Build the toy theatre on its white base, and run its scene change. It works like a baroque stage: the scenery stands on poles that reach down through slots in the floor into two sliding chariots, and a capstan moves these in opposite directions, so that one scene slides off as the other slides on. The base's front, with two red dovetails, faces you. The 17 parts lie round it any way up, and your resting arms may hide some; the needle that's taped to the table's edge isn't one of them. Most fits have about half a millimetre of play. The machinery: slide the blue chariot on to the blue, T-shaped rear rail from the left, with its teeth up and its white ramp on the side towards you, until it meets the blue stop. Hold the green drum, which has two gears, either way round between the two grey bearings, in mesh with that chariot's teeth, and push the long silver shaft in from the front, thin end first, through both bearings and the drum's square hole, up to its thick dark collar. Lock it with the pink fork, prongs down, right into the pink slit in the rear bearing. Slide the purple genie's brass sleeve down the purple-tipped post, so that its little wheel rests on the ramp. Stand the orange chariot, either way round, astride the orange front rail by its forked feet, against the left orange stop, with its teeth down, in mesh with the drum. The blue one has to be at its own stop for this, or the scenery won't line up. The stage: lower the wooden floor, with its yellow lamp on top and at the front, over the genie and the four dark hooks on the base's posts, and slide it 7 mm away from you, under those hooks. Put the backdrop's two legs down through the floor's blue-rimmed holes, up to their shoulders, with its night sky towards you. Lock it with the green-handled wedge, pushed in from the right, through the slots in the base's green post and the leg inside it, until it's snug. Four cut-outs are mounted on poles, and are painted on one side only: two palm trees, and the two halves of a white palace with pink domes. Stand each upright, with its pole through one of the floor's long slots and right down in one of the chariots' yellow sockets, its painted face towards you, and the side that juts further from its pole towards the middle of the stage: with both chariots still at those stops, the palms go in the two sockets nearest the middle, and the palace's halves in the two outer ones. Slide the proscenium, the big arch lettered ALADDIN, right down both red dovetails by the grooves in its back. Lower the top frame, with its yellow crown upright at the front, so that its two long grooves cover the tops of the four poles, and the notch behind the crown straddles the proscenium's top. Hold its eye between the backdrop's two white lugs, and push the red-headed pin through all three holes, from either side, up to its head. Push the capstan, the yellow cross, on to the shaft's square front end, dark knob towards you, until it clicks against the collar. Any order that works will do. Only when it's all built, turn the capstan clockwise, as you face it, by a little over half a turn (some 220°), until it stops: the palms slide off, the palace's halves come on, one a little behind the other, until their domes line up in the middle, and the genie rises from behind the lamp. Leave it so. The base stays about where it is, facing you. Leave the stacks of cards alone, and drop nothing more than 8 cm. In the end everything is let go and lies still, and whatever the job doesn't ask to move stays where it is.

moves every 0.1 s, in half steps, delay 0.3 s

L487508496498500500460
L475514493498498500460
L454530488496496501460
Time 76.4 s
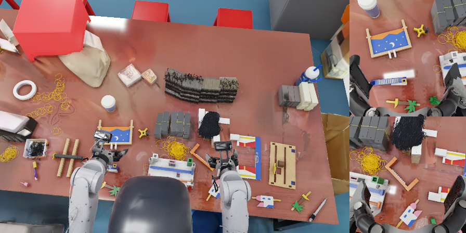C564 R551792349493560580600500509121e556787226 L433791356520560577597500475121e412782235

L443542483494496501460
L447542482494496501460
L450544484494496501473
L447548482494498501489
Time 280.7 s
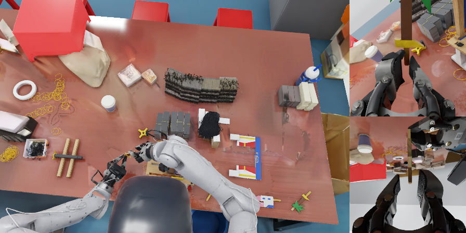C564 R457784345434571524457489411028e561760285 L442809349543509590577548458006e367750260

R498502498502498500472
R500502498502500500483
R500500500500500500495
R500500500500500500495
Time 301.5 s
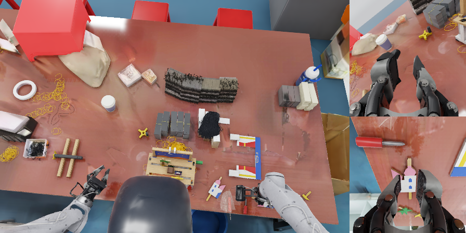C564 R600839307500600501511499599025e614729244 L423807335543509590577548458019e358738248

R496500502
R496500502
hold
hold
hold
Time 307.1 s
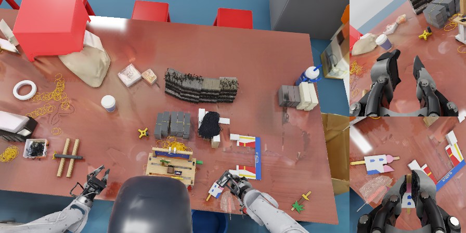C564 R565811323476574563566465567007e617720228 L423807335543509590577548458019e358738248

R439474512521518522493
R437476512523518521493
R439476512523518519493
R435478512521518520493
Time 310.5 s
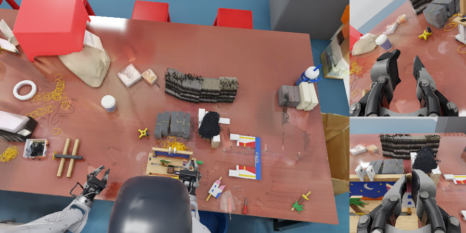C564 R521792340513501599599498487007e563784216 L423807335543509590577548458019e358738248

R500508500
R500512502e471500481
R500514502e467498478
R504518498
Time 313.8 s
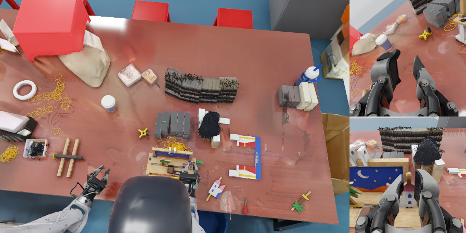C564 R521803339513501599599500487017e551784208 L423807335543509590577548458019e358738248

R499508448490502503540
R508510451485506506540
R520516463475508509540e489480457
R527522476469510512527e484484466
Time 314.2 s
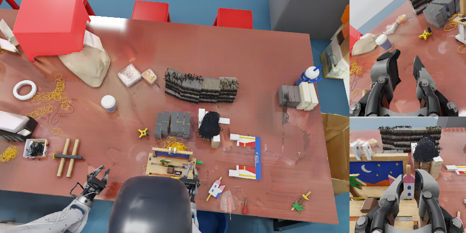C564 R520803333513503599599500487022e551782204 L423807335543509590577548458019e358738248

R536522485468512514516
R535522488468512514507
R535522488467514512500
R537522489467514512500e469498496
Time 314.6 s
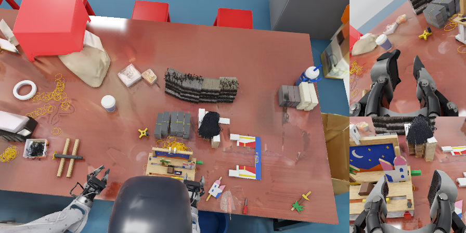C564 R525807327518523596598504481069e550779197 L423807335543509590577548458019e358738248

R535522492470512514500e464502499
R537528489468514514500
R535530490468514514500
R535526494470514514500
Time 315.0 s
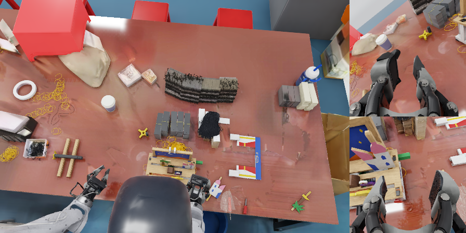C564 R530813324522545587596506472072e548778196 L423807335543509590577548458019e358738248

R537528493469512512500e472514532
R537530493469512512500e470516536
R535534492468514514500
R535536494467514512500
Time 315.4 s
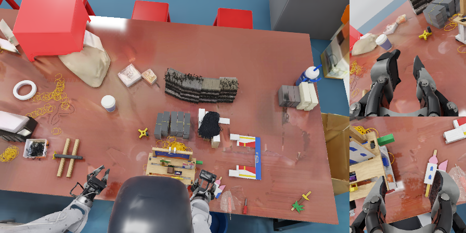C564 R538821320523570568592507461072e544781201 L423807335543509590577548458019e358738248

R536536495469512512500
R532534496473510511500
R524524499481508506500e484508536
R518520500485506506500e480506531
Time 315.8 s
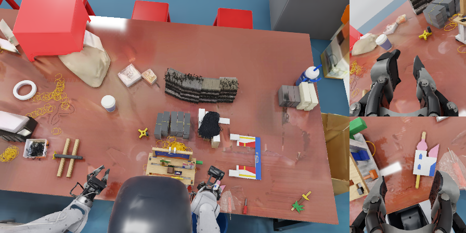C564 R545829317521586546587505452072e540784209 L423807335543509590577548458019e358738248

R512520497487506508500
R514518498489506505500
R510516499488504503500
R508512499490502503500e478502521
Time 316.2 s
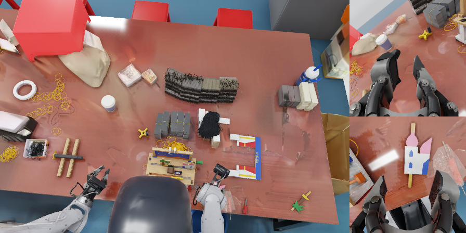C564 R549834316519592534585502447072e538786216 L423807335543509590577548458019e358738248

R506508501e471498514
R502508500495504505500
R504510498492504503500
R508512499492502503500
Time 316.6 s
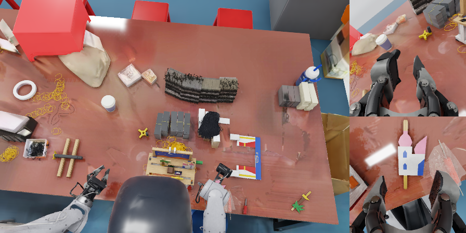C564 R552837315517595525583500445072e537786221 L423807335543509590577548458019e358738248

R504510499e483498510
R504504499e481498506
hold
hold
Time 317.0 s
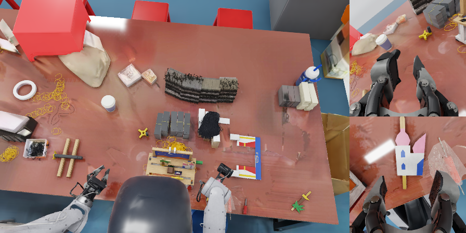C564 R553839315515597521582499443072e535786223 L423807335543509590577548458019e358738248

hold
hold
R502508504
R502514504
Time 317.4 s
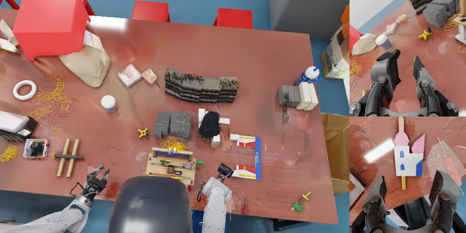C564 R553839315515597520582499443072e533786224 L423807335543509590577548458019e358738248

R503528506
R505538507498502500500
R505540507
R505536507
R503526506
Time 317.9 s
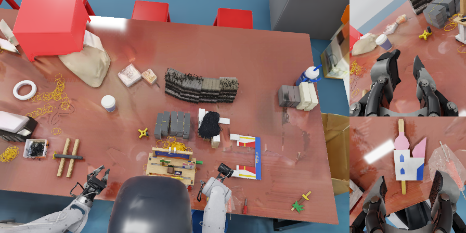C564 R553843316515597521582499443072e533786225 L423807335543509590577548458019e358738248

R502520502
R502510502
R502506500
R502502502500500502460
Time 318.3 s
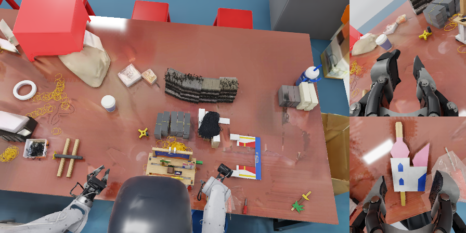C564 R554850317515597520582499443072e533786226 L423807335543509590577548458019e358738248

R502502502500500502460
R502500500500500500460
R502500500500500498460
R502500500500500498460
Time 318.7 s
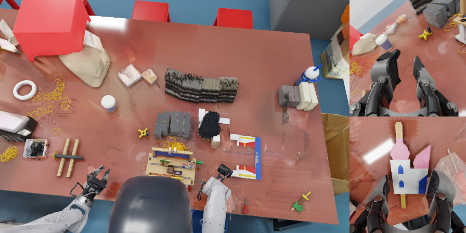C564 R554851317514597520582500442058e533786227 L423807335543509590577548458019e358738248

R500502500500500500460
R500490500
R500476500
R500456502
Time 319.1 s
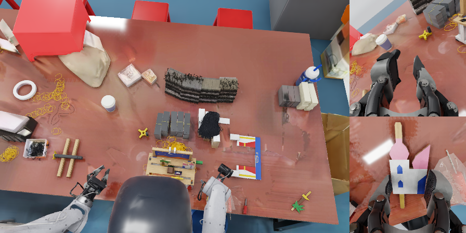C564 R555850317515597520582499442054e533786227 L423807335543509590577548458019e358738248

R500446502
R501464504
R502486504
hold
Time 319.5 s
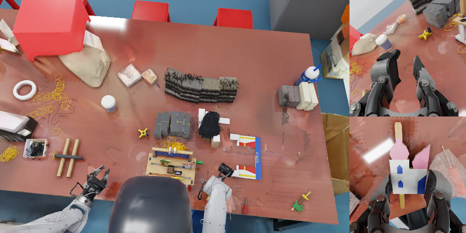C564 R554845317514597519582499442054e533786227 L423807335543509590577548458019e358738248

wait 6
R494488503504496498490 L510490501496504501507
R489476505507494495490 L520478501494508501507
R477452511515488492490 L541454507486516500500
R470434516521484489490 L555440507480520501500
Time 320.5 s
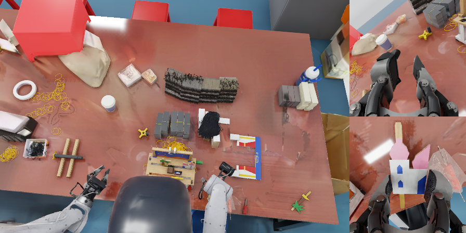C564 R554841317515597520582499443054e534786226 L423807335543510590577548458021e358737248

R462426517525482487490 L564424512480524501500
R458424517526480485490e479490458 L568426512478526501500
R456426516528478484490e483488458 L568426516476526503500
R454428516527480487490 L568426514476526503500
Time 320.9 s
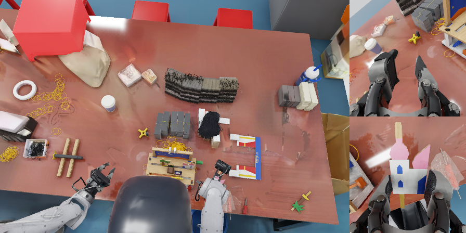C564 R550831320519593532587500450054e533786222 L432800335553521582571542443026e355729250

R457430513526480485490 L568426516478526501500
R460430517528478484490 L568430516478526501500
R458434515526478485490 L569434518480526501500
R460436515526480485490 L571434517480526501500
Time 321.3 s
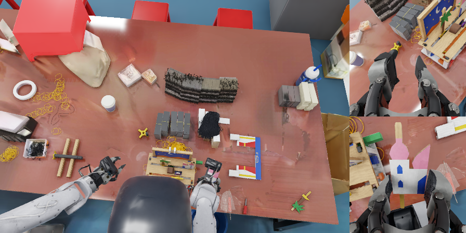C564 R542816324523582553593498463054e531784214 L446788336567538564557529423026e354721252

R458436515526478485490 L567440518478524501500
R460438515526478483490 L569438520478524501500
R460440515526478483490e520496483 L569442520478524499500
R458442515526478485490e523498487 L571444519478526499500e557556584
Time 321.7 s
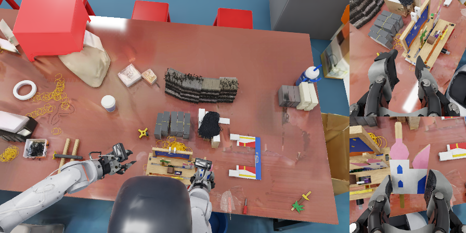C564 R534802328522567571597493476054e535783209 L460778337576549542541513410026e356725258

R460446515526480485490 L569450518478524501500e566546588
R462448515526480485490 L569450518478524499500
R475468509515488490490 L544468513488516500500
R477468509517488490490 L544474513486514500500
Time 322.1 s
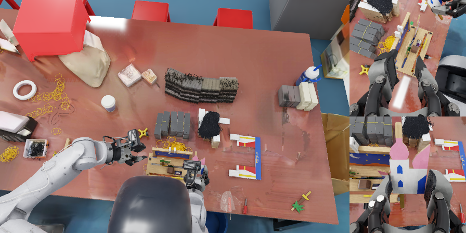C564 R527791331518552583598486487054e539783206 L471770339581556520525498403026e363735271

R470458514523484487490 L553474505478520501500
R475472509515488490490 L543474509486516500500
R477474511515488490490 L538480511488514502500
R473468513517486488490 L537486507484514502500
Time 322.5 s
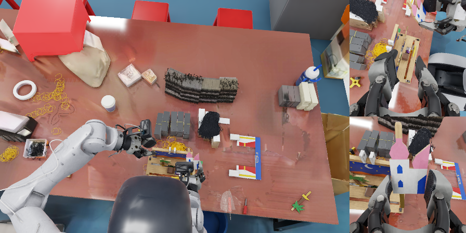C564 R521782333513538592598479495054e543783206 L482763341582557501512485402026e375738285

R475472511517486488490 L539484507486514500500
R479476509515488490490 L525490505492508501500
R483484508511490493490 L517494504494504501500
R485486508509492495490 L510496503496504501500
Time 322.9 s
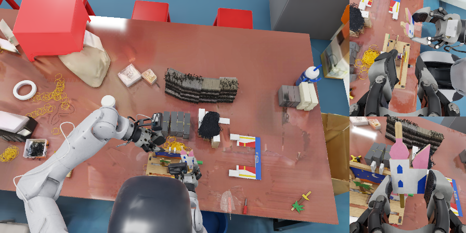C564 R515775335505524597596471502054e548783207 L491759342581557483499472404026e387737296

R487490506509494495490 L508498503
R489492505507496495490 L508496501498502500500
R493494505505498495490 L506498499e503482510
R493490505506496497490 Le499480506
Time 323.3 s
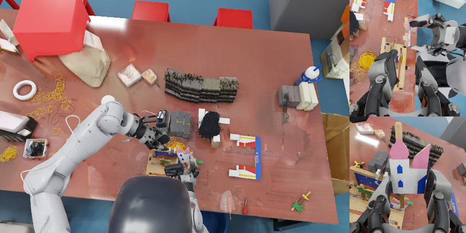C564 R511771337499516599594466506054e551784209 L494758342580556478496468405026e391735300

R491492505507494495490
R493494505505496495490
R496498502
hold
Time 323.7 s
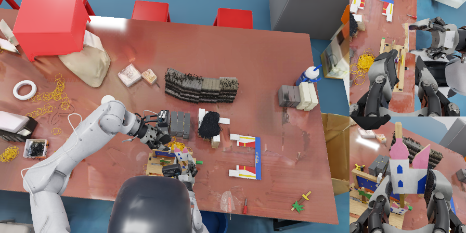C564 R509770337497512599593464507054e552784210 L495758342579556477495467406026e392733301

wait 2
L514510496
L525518493498500500500
L525518491
L519516492
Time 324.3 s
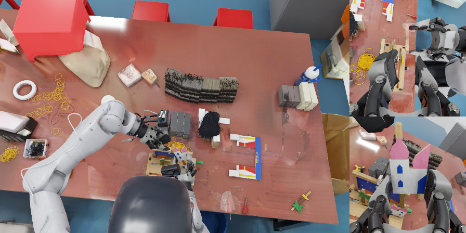C564 R509769338496510599592462508054e553784211 L496758342579556477495468405026e392733301

L517516494
L517516492
L511510495
L509508495
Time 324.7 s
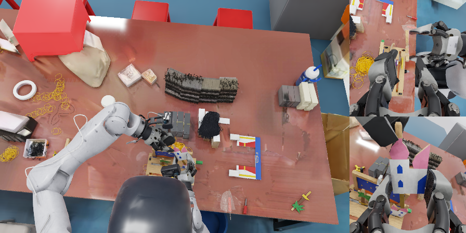C564 R509769338496510599592462508054e553784211 L499760341579556477495467406026e394734301

L510510497
L511512495
L513512494
L509510495
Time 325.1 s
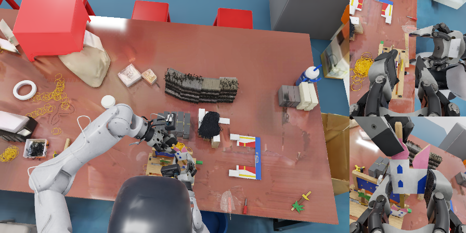C564 R509769338496510599592462508054e553784211 L502762341579556476495467406026e395736302

L506506497
L502504498
L502504498500500502474
L502504498500500502474
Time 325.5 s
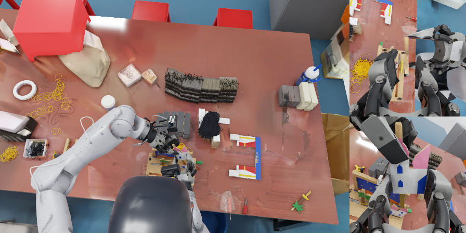C564 R509769338496510599592462508054e553784211 L504763340579556476495467406026e396736302

L502504498500502502486
L502502498500502500495
L502502498500500500495
L502502498500500500495
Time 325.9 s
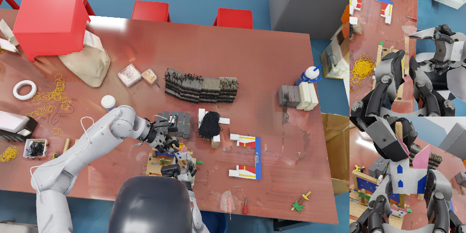C564 R509769338496510599592462508054e553784211 L504764340579556476496467406006e396736302

hold
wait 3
R500500500500500500514
R500500500502500500513
R500498500502500500512
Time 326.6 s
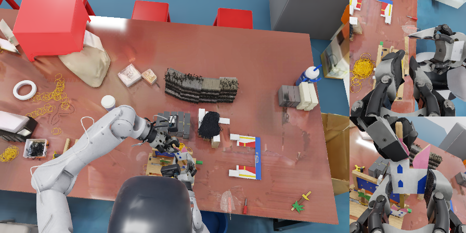C564 R509769338496510599592462508053e553784211 L504764340579557476495467406006e397736302

hold
R502504500
R502504500
R502504500
